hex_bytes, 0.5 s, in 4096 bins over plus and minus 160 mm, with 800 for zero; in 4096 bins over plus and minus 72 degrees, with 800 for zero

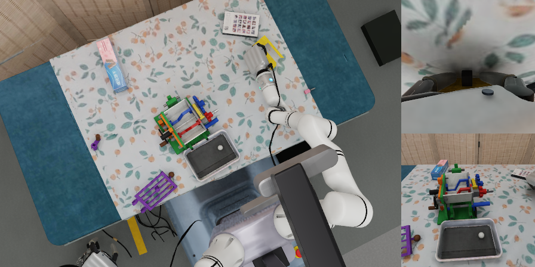R 239 1375 451, 35 90 27, -61 0 79, 30, tips -11 71 130, -10 124 137, -17 87 82, -34 86 77, -53 91 74. L -328 1233 -244, -9 79 60, -79 -43 44, 49, tips -5 60 135, -4 130 143, 7 85 85, 25 87 81, 44 93 78. Camera 1385, 0 99 11, 100 0 0

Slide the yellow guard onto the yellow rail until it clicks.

8037FC8078078017FBFFF7FF8517E88067A67DE80080080080080080080080080080080080080080080077E800800800800800800800800800800800800800800800
